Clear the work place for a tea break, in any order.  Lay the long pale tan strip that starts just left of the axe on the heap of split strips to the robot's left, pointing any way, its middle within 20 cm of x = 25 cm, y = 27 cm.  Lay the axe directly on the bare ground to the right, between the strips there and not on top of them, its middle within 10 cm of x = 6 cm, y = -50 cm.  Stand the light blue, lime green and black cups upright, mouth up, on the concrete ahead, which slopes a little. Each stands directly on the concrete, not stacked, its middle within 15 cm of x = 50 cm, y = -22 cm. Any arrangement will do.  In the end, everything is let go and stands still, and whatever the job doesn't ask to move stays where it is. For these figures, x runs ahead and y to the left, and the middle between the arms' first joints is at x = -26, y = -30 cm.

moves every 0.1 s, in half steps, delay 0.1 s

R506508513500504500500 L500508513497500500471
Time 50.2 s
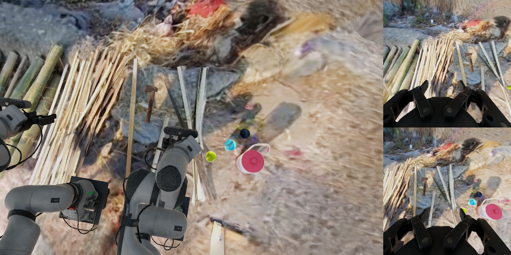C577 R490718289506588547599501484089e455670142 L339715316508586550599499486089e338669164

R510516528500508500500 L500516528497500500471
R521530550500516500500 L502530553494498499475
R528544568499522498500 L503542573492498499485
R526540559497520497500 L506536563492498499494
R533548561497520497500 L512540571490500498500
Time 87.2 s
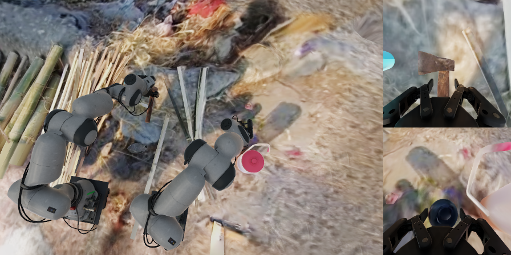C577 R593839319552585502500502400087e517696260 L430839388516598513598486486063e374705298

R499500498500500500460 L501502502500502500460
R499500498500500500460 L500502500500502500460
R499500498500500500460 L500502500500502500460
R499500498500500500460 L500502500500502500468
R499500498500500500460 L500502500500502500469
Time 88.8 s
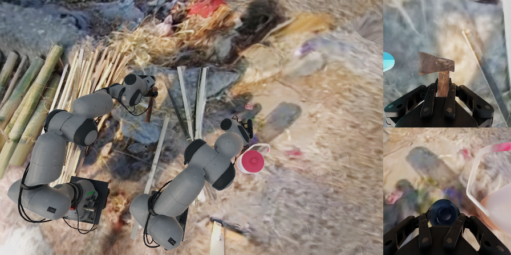C577 R593839319552585502500502400069e517696260 L430839388516598513598486485032e374705298

R499484498 L503486495
R499468498 L507470489
R496438501500492500490 L509442480
R494410502500484500490 L514412470
R485398507499474498490 L525400445
R478396508497466497490 L530394423498496501490
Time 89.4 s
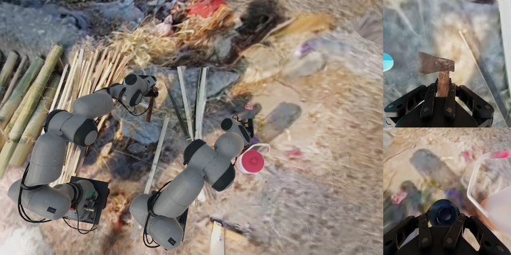C577 R593834320552585505504503400069e516693259 L432837388516598513598486483032e374704297

R471404509496464495490 L531398406498494504490
R462416511495462497490 L530412395497492505490
R460424515495462497490 L524424391498492507490
R458426519496464495490 L520432392499492506490
R469440513496472495490 L508440416501490504490
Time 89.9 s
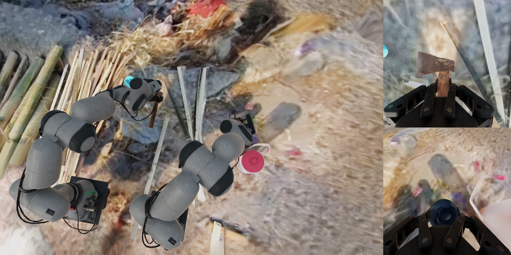C577 R589820324552584517525504403069e512682256 L442828374514598511597488481032e379693291

R470442514496472495490 L506444417502490506490
R467442520496470495490 L508444416502490506490
R464438525496466495490 L514444408502490506490
R473444520498472494490 L510446421503490503490
R471444521496470493490 L512446420503492503490
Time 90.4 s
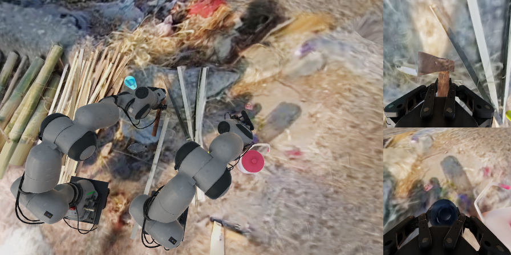C577 R582813329549584525542503409069e509677255 L448827359511599510598491481032e384686284

R468444524496470493490 L512448417504492505490
R463442531498466494490 L514448410502490506490
R471448524498472494490 L508450425504490505490
R471448527498472491490 L513450422503490503490
R467450530498470491490 L514452420503492503490
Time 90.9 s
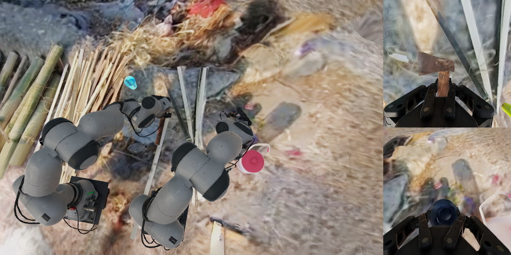C577 R576806333545583533557502418069e506674253 L454826345508599510598494481032e389682277

R460448536499466493490 L517454413503492503490
R466452534499472493490 L509454430503492503490
R467456535501472492490 L511456426503490503490
R467458538501472492490 L513458422504490505490
R462460542502470493490 L515460415504490505490
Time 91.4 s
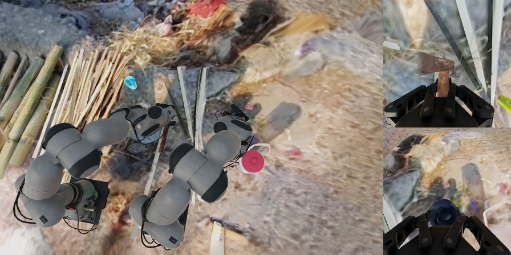C577 R569802338540582540570500429069e505671252 L460826332506599510598496481032e394680270

R475462536503476495490 L511458429503492503490
R486466533503480495490 L513460424503492503490
R492468530503482495490 L513462424503490503490
R491470533503482495490 L513466419503490503490
R496470532503484495490 L508464431503490503490
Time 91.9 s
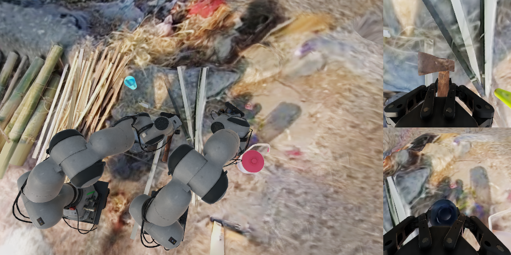C577 R562800342536582544578499438069e505670251 L467827318503599510598499481031e398679263

R502472527503488495490 L509468430503492503490
R511474522503492495490 L512472427502492506490
R513476518503494495490 L514478420502490506490
R513476518503494495490 L509478435502490506490
R513476518503494495490 L512490436502490506490
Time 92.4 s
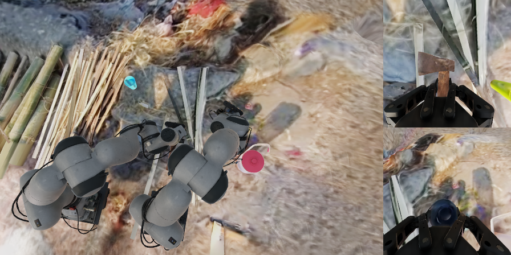C577 R560799343535582545580499440069e505670251 L473828304501599510598501481031e402680256

R513476518503494495490 L512502436502492506490
R513476518503494495490 L516512435502490506490
R513478515503496495490 L511504454501490504490
R510484509 L513520466503492503490
R507492505 L512534477504492505490
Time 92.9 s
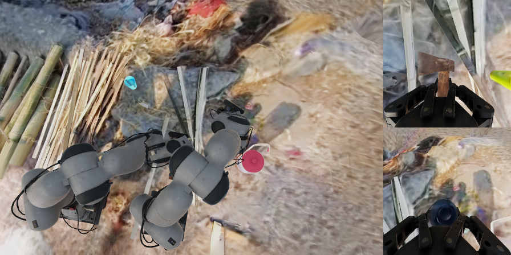C577 R561797345534581547582499442069e506670250 L477834290499600509598503480031e407682251

R504496502 L509524490503490503490
L506534498504490502490
L507540505503490500490
L505538509504492499490
L506536511503492497490
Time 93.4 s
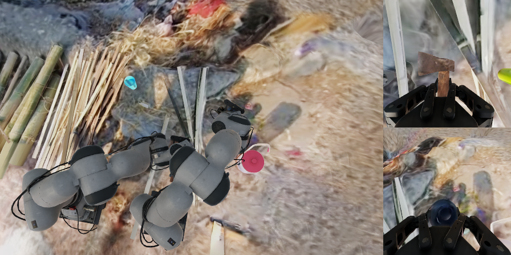C577 R562796345534581548582499443069e506670250 L477844287496599509598506481031e411690250

L509530511503492497490
L510524509503492497490
L512508508503490497490
L512502508505490496490
L509498508503490495490
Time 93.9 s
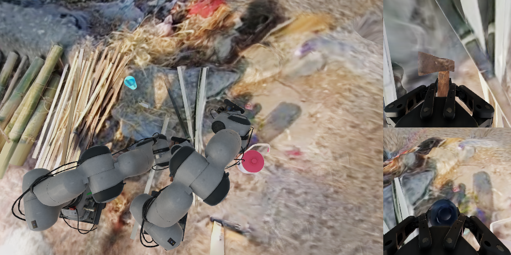C577 R562796346535581548582499443069e506670250 L477853287495599509598507480031e414697251

L509494508502492496490
L506492508503492497490
L508492506503492497490
L508490506503490497490
L506494508503492497490
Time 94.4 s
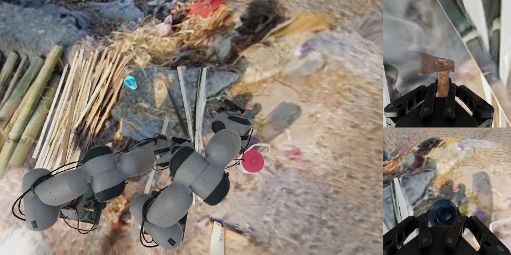C577 R562796346536580548582498442069e506670250 L477857287496599510598506481032e415700251

L505498506503492497490
L504498507503492497490
L504496507503492497490
L504494507503492497490
L504494507503492497490
L504494507503492497490
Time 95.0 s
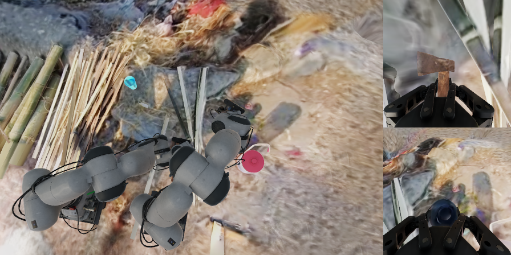C577 R562796346536580548582498442069e506670250 L477857287496599510598506481032e415701251

L502494506503492497490
L501494504
L498494504
L498494504
L498494504
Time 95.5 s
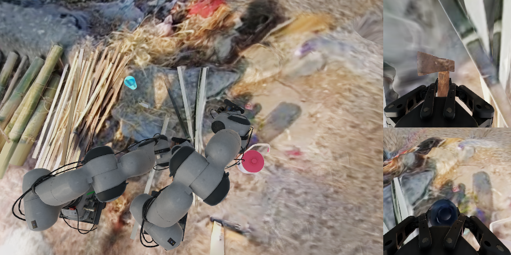C577 R562796346535581548582498442069e506670250 L478857288496599510599505484032e415702251

L498494504
L497494503
L497494503
L497494503
L497494503
L497494503
R485500507500498500490 L497494503500500500533
R473500515500494500490 L497494503500500500533
R449500529500490500490 L497494503500500500533
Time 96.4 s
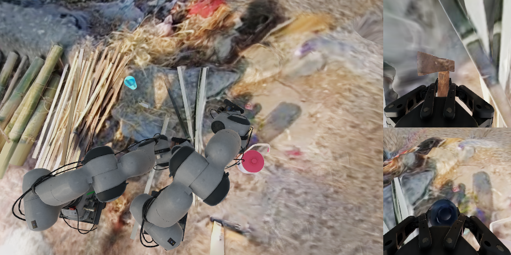C577 R561796346535581548582498443069e505670250 L478857288497599511599505485036e415702251

R431500539499488498490 L495496497498500501525
R421500545499488498490 L495486488498500501515
R413498549500488497490 L496476485497502503507
R415498548500488497490 L497466484
R418498545500488497490 L494450484
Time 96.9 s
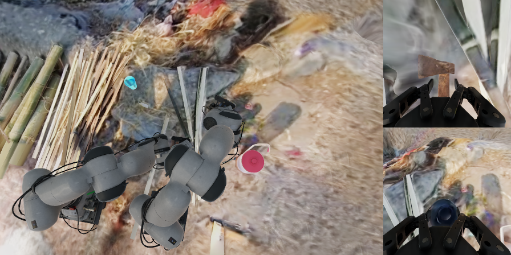C577 R548796353532580550586498449069e502669252 L479856290498599512599504485064e415701251

R419500544499488498490 L491438479
R421500545499488498490 L482430476497500505500
R442500533500492500490 L475442474495500507500
R440500534500492500490 L458442480495500507500
R437500537500490500490 L442440486495500507500
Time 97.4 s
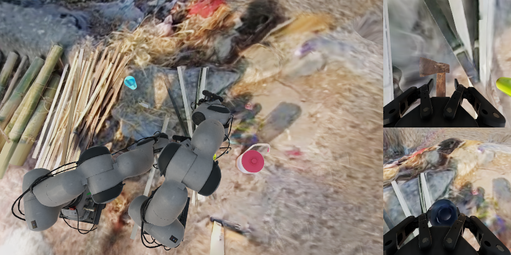C577 R533796362528580553590497457069e497669255 L482848291500599513599502485064e413695250

R428500542499488498490 L431436492495502507500
R441502536499492498490 L439444489495502507500
R438504538500492500490 L428442495494504505500
R437506540500490500490 L416442499494504505500
R429506546500490500490 L403440508494504505500
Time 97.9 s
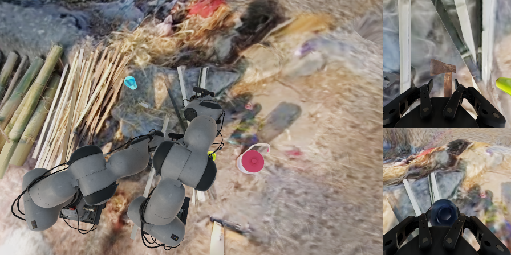C577 R520796368525580555593496463069e493669258 L475840293498599513599504487064e409687250

R442508540500492500490 L416448505493506504500
R438510544500492500490 L413446505494506502500
R435514547500490500490 L410446504494506502500
R428516552500488500490 L404444507494506502500
R440516547500490500490 L418452501493506501500
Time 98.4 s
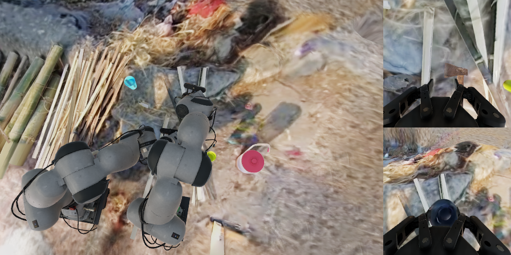C577 R509795373523580556595495469069e490669260 L464834298496599513599505487064e404679252

R438516554501490502490 L416450502494506499500
R435514559501490502490 L413450505494506499500
R428514567501488502490 L404448507496508501500
R441516560501490502490 L419454502496508501500
R437518562501490502490 L417452504496506501500
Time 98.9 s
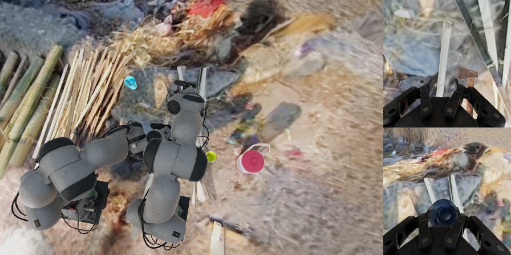C577 R496795379519580557597494476069e486670262 L451827304496599513599505487064e396671254

R436518564503488500490 L416452505494506499500
R427518569503488500490 L408450509494506499500
R440516563503490500490 L422456503494508499500
R436518564501490502490 L419454505494508499500
R433518566501490502490 L419454505497508500500
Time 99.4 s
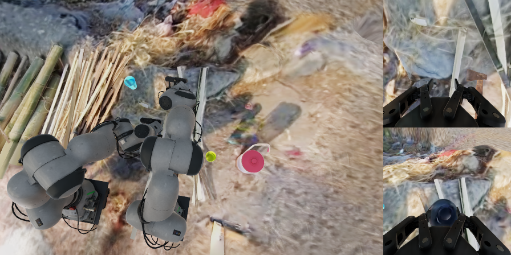C577 R482796386516580558598493483069e483673266 L436820311496599512599506488064e387664256

R425518570501488502490 L411452509497506500500
R437518562501490502490 L424458503497506500500
R436518564503490503490 L422456503496506498500
R434520565504490502490 L420456507496508498500
R428520570504488502490 L412454510496508498500
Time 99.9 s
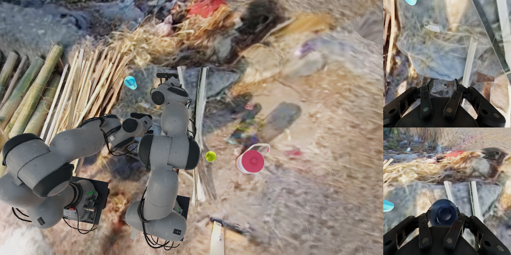C577 R469797393512580559599492491069e480677270 L423815317496599512599506488064e379658257

R439520564503490500490 L426460505497508500500
R433520566501490502490 L424458506497508500500
R431520568501490502490 L423458504497508500500
R425522573503490503490 L415456508494508499500
R439522564503492503490 L427462503494506499500
